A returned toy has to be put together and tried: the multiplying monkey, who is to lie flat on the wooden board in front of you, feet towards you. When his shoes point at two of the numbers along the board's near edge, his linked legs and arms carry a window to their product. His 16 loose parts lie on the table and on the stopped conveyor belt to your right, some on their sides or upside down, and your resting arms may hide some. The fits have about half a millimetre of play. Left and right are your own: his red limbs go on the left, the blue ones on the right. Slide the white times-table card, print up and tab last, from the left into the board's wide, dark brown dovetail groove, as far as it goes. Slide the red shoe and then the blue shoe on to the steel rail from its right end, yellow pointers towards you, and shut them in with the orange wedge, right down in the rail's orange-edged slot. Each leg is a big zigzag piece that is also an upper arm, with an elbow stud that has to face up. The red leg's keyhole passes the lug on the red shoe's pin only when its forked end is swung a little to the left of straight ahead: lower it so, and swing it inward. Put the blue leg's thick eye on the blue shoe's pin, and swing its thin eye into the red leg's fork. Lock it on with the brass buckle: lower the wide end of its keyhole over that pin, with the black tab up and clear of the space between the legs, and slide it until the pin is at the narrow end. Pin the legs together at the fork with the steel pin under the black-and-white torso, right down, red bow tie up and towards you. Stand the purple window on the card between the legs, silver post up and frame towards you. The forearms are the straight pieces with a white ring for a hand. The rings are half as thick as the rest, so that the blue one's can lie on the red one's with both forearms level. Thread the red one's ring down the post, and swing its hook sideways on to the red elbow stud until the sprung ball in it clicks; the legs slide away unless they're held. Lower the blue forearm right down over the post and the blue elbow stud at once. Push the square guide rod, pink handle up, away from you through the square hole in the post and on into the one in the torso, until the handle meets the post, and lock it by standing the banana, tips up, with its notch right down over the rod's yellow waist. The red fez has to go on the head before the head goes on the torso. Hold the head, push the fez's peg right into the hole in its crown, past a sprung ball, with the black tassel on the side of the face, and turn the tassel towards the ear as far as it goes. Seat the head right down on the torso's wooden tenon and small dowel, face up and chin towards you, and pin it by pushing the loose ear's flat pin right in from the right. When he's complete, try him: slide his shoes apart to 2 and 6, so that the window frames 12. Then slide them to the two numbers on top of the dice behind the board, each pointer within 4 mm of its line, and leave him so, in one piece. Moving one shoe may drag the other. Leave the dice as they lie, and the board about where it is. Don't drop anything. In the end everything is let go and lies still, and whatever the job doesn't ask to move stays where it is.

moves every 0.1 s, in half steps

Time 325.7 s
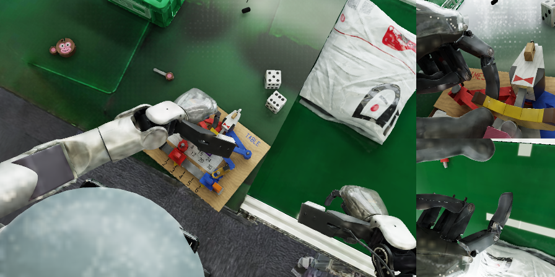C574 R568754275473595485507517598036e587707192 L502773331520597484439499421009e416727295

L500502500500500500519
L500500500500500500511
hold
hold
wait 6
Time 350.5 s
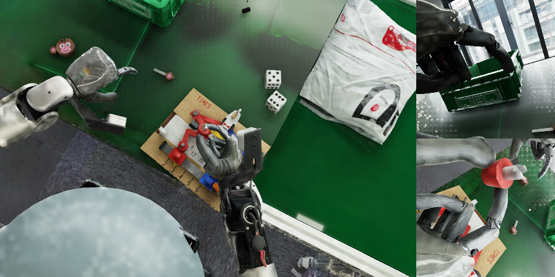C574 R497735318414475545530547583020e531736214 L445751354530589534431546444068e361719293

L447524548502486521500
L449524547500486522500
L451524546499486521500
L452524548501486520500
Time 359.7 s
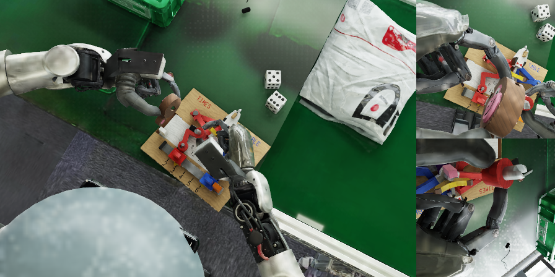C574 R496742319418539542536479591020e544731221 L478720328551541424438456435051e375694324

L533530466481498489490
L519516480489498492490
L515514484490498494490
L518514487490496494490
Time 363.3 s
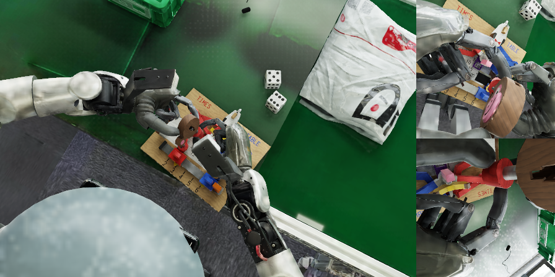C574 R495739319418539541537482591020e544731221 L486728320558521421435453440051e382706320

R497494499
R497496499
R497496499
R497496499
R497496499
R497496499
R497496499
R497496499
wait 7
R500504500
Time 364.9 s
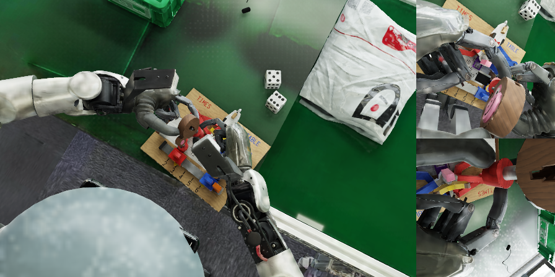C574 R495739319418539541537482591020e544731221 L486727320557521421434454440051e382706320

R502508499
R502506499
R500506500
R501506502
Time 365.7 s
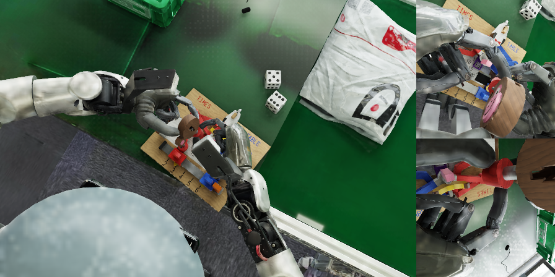C574 R494739319418539541537482591020e544731221 L486728320557521421435453440051e382706320

R502504499
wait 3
R503504501
R506504504
R506500504
R504494503
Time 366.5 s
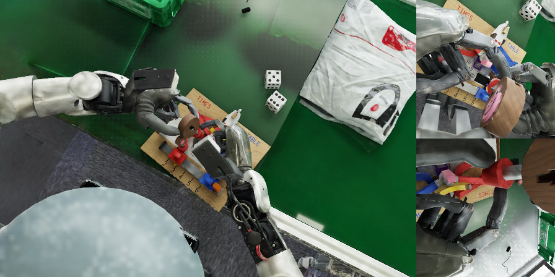C574 R494740318417539541537482591020e544731221 L486728320558521421435453440051e382706320

R504494503
R503496501
R503496501
R502498504
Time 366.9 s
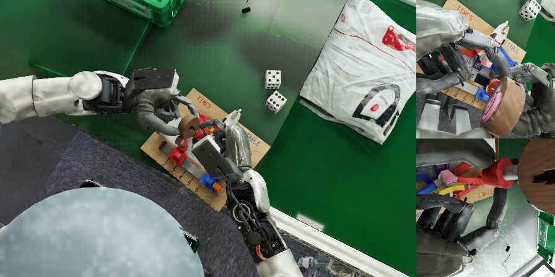C574 R494740318417539541537482591020e544731221 L486728320558521421435453440051e382706320

R502498504
R503498505
R503496505
R504494505
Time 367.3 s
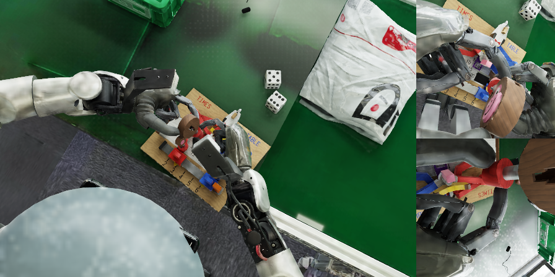C574 R494740319418539541537482591020e544731221 L486728320558521421435453440051e382706320

R504492503
R503494501
R503494501
R502496499
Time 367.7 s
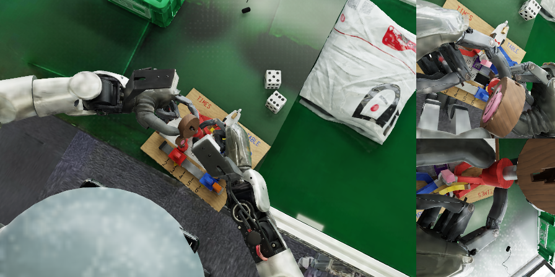C574 R494740319418539541537483591020e544731221 L486727320558521421435454440051e382706320

R501494502
R502494504
R502494504
R502494504
R502494504
R502494504
R501494502
R501496502
R501496502
R501496502
R501496502
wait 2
R501502502
R503506501
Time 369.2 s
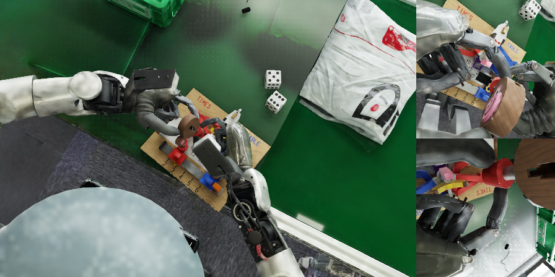C574 R495739319418539541537481591020e544731221 L486727320558521421435453440051e382706320

R501508497
R504510498
R504510498
R504510498
R504510498
R504510498
R502510499
R502510499
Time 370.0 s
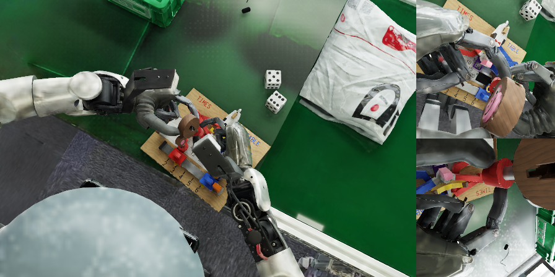C574 R495739319418539541537481591020e544731221 L486728320558521421435453440051e382706320

R501506497
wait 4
R497502499
R499502498
R499500498
R500498500
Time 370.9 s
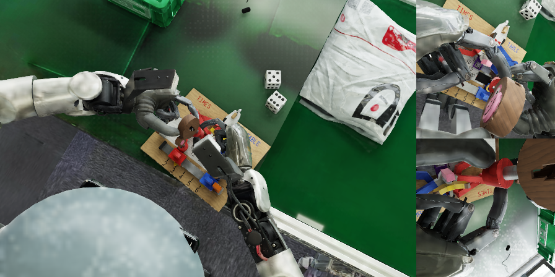C574 R495740319418539541537482591020e544731221 L486728320557521421435453440051e382706320

R499498498
hold
R497500499
hold
R498500501
R496498502
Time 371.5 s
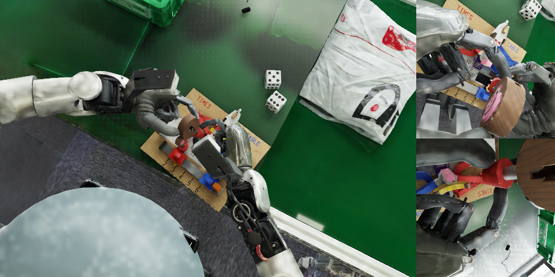C574 R495739319418539541537482591020e544731221 L486728320557521421435453440051e382706320

R499498503
R499496503
R500494500
R500494500
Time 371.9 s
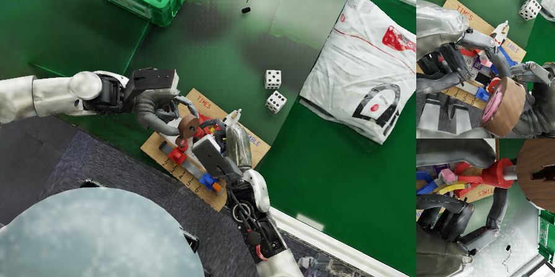C574 R495739319418540541537482591020e544731221 L486727320557521421435453440051e382706320

R499496498
R496496497
R497496499
R496494502
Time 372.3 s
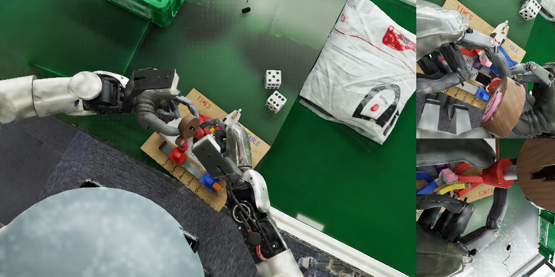C574 R495739319418540541537482591020e544731221 L486727320557521421435453440051e382706320

R496494502
R496496500
R496496500
R496494500
R496496502
R496496500
R497496499
R497496499
R497496499
R497496499
R497496499
R497496499
R497496499
R498498501
R500502500
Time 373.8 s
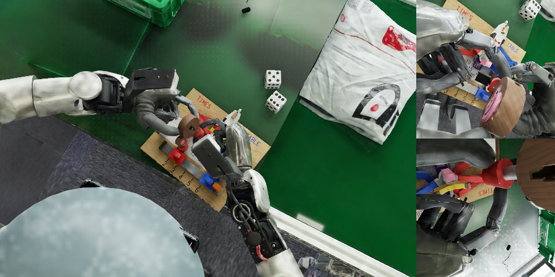C574 R495739319418540541537482591020e544731221 L486727320558521421435453440051e382706320

R500504500
R502506499
R502506499
R502506499
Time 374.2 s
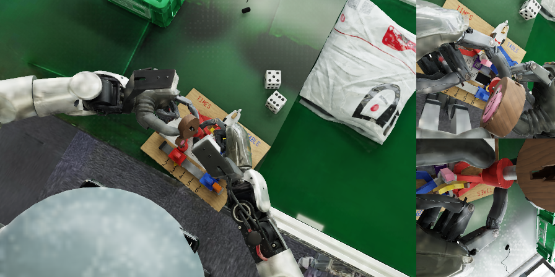C574 R495739319418539541537481591020e544731221 L486728320557521421435453440051e382706320

R503506501
R503506501
R502504499
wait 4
R504504500
R508506503
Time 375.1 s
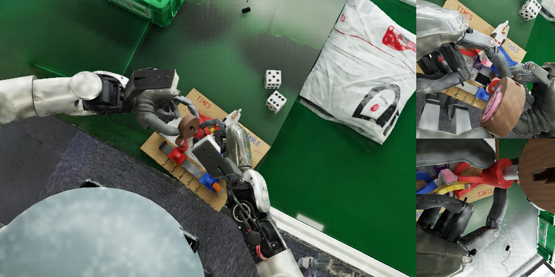C574 R495740319418539541537482591020e544731221 L486728320558521421435453440051e382706320

R508504503
R505500502
R504498503
R504498503
R504498503
R504498503
R504498503
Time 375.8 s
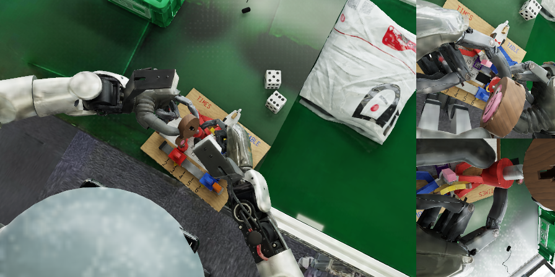C574 R495740319418539541537482591020e544731221 L486728320558521421435453440051e382706320

hold
R502496499
R500492500
R500492500
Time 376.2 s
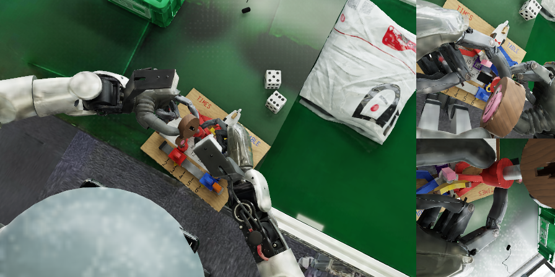C574 R495740319418539541537482591020e544731221 L486728320558521421435453440051e382706320

R502494499
R501498497
R499498498
R497498499
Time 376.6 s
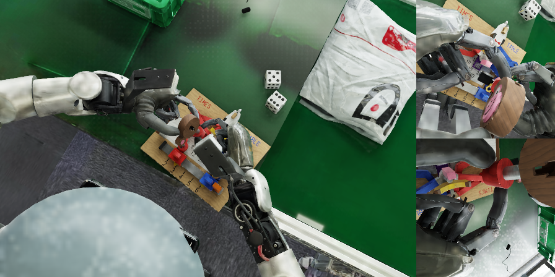C574 R495739319418539541537482591020e545731221 L486727320558521421435453440051e382706320

R496500500
R496498500
R496498502
R496498502
R498496501
R499496498
R499496498
R497496499
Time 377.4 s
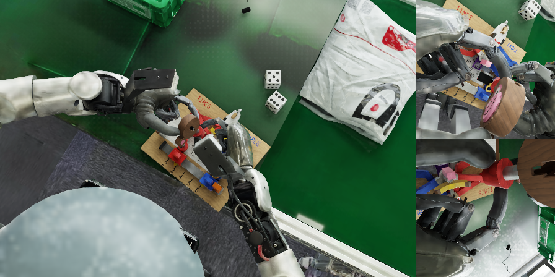C574 R495739319418540541537482591020e545731221 L486727320558521421435454440051e382706320

R496496497
R496496497
R496494500
R498496501
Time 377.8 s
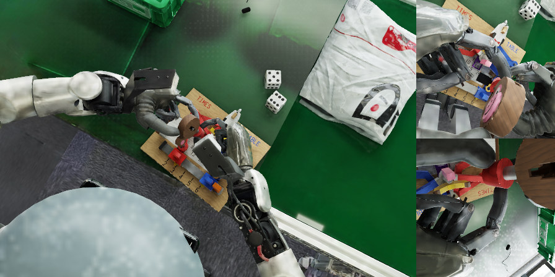C574 R495739319418540541537482591020e545731221 L486727320557521421435454440051e382706320

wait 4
R498494501
R496492502
R496488500
R497490499
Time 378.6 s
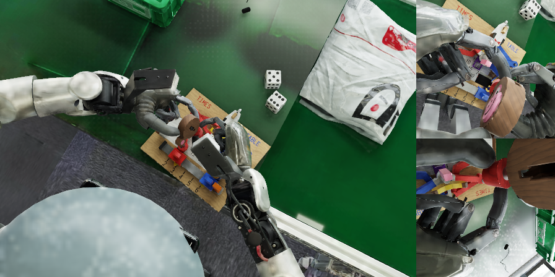C574 R494737319418539541537482591020e544731221 L486727320557521421435453440051e382706320

R498492501
R498494501
R498494501
R498494501
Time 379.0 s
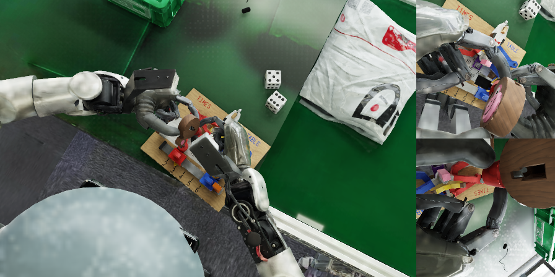C574 R494736319418539541537482591020e544731221 L486727320558521421435453440051e382706320

R500496500
R498494501
R497494499
R497494499
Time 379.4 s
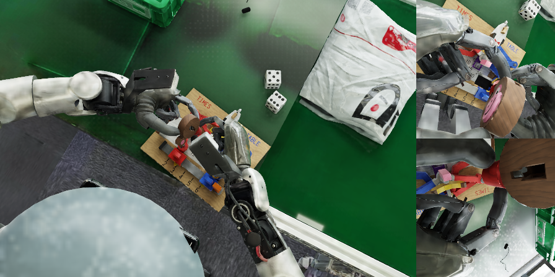C574 R494735319418540541537483591020e545731221 L486727320558521421435454440051e382706320

R497494499
R497494499
R497494499
R498496501
R498496501
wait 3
R500498500496490502490 L500502500503510501490
R500500500491480500490 L500502500507520501490
R504500503490478498490 L504502503512522501490
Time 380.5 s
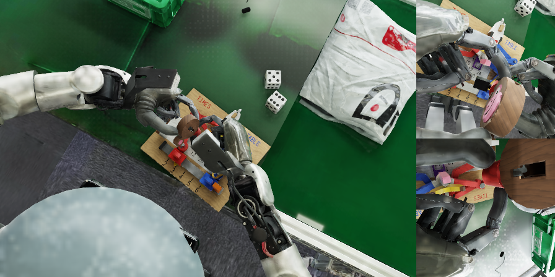C574 R493735318415540533530486594020e546730223 L486727320551522417430455445051e383705321

R504500505490478498490 L504502505512522501490
R504500505490476498490 L504502505512524501490
R506500504488476499490 L506502504512524501490
R506498504488478499490 L506502504512524501490e534498506
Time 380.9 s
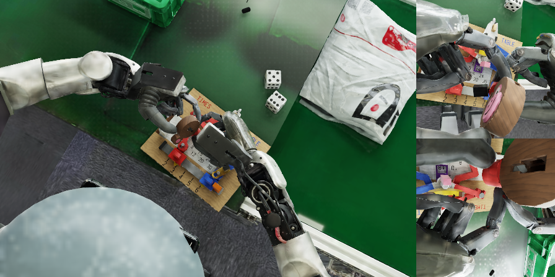C574 R493735318410543512510494599020e551725229 L486727320534530411420459456051e390701324

R504498505491478500490 L504502505512524501490e535500503
R505500506491478500490 L504502505512522501490
R503498507488478499490 L504500505512522501490
R503498507488478499490 L506500504512522501490
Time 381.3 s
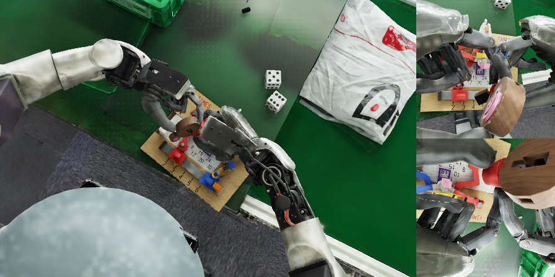C574 R493735318410543495494501600020e552720235 L487727321520536409414462466051e396700325

R505498506490478498490 L506500504512522501490
R505498506493488499490 L504502505507514501490
R503498507 L504502503
L501504497
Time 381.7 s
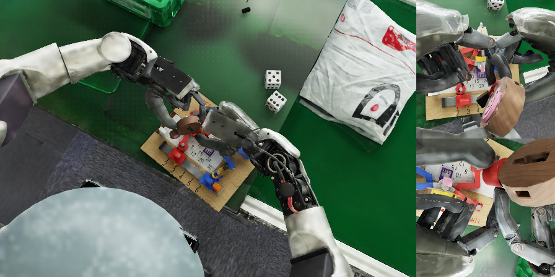C574 R494735319412544484485505599020e552715240 L487726321511540409411463473051e401698326

L501504497
L501504497
L501504497e502510495
L501504497
L501504497
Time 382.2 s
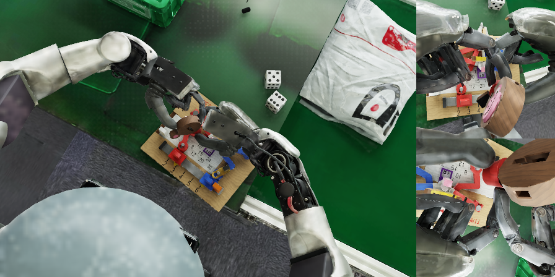C574 R493735319411543484485505599020e552715240 L487726322511540409411463473051e401699326

L501504497
L501504497
L501504497
L501504497
L501504497
R502500499500500500519 L501504497
R502500499500500500519 L501504497
R500500500501500502512 L501504497
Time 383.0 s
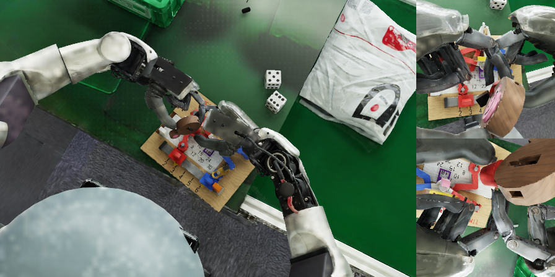C574 R493734319411542484484505599027e552715240 L487727322510541409411463473051e401699326

R502508499 L502498495
R502508499 L502498495
R504506498 L501498497
R504506498
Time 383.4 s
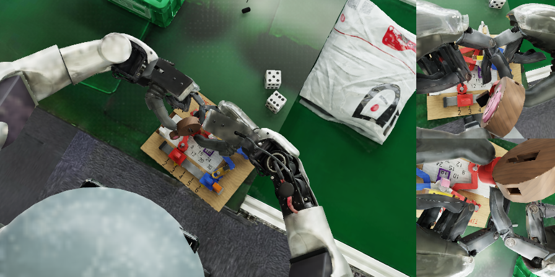C574 R493734319411542484484505599029e552715240 L487727321510541409411462473051e401699326

R502506499
R502504499
hold
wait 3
R519506502
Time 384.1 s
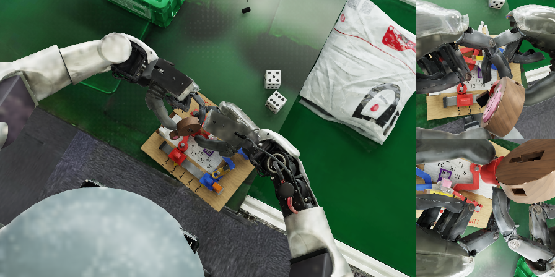C574 R494735319411542484484505599029e552715240 L487727321510541409411463473051e401699326

R536514505
R552518506500500496500
R556516502499500494500
R561514484498502487510 L519518511511498504490
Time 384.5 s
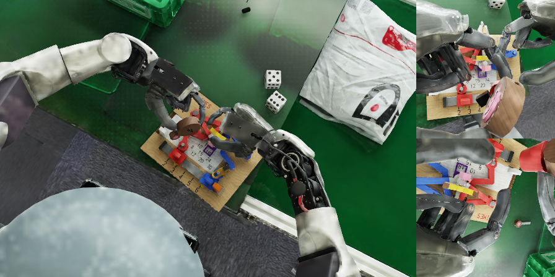C574 R503738319412545484484505599031e556714239 L488728322510542410411463472051e402699326

R562514468499504480510 L537536522520498508490
R563516461498504479506 L543542524523498511490
R541512476498502487500 L527524514514498506490
R541510476498502487500 L527524514512498507490
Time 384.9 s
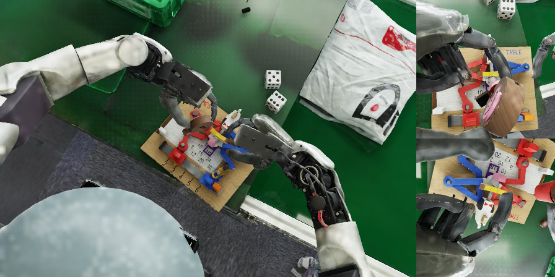C574 R513741313418555485487508599036e565714232 L495735326509554416414462466051e411698325

R548512466498502481500 L534538524520498510490e551502486
R562516459498504477500 L542540522522500509490e563500483
R541510474498502487500 L527522509511500504490
R541510474498502487500 L520516508513502505490
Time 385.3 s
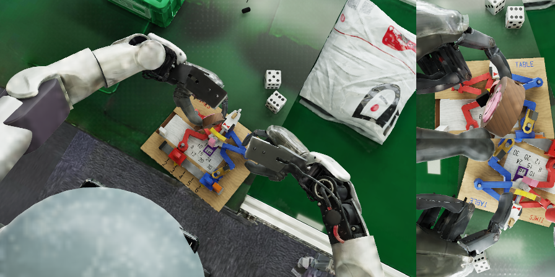C574 R523743307425564486490510599036e572713225 L501741329506564424416462461051e420697323

R550512465498502481500 L519524517520502506490
R564516458496504478500 L525524515525504506490
R541512474498502486500 L515514508515502504490
R541512474498502486500e517500470 L512510507514504502490
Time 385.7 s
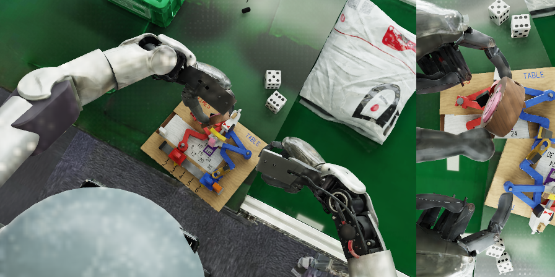C574 R532745300433573486493513599036e578711218 L505745332503574433416465458051e426696321

R547512464498502481500e521498461 L512518512521506503490
R560514458498504479500 L516518510524506504490e526504485
R540510472498502487500 L510510506515504504490e516508488
R541510474498504487500 L510508502510504502490
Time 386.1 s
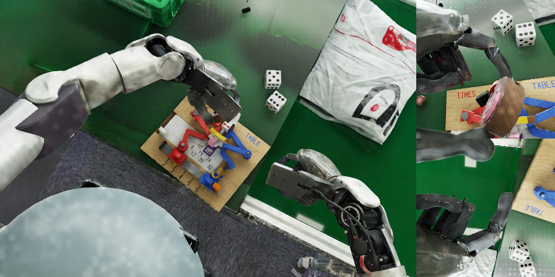C574 R541747294442580486496514599036e582710211 L507748333499583444415469457051e429696319

R550512465498502481500 L510514506519506502490
R562514459498504477500 L511514508524508504490
R539510475498502486500 L506508504515504504490
R538510473498502487500 L506506504514504502490
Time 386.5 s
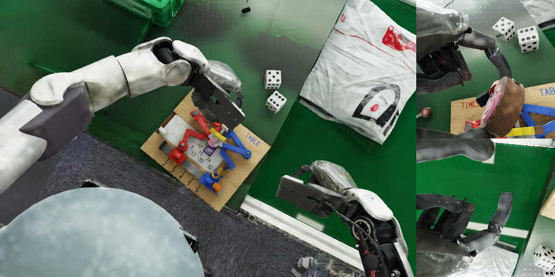C574 R551750287452587486499516599036e586707205 L509750334495589455414473457051e432695318

R550512465498502483500 L506508508521508501490
R561514457497504479500 L506510508523510502490
R538510473498502486500 L504506505514506502490e505512491
R538510473498502486500 L504506503514506502490e502514490
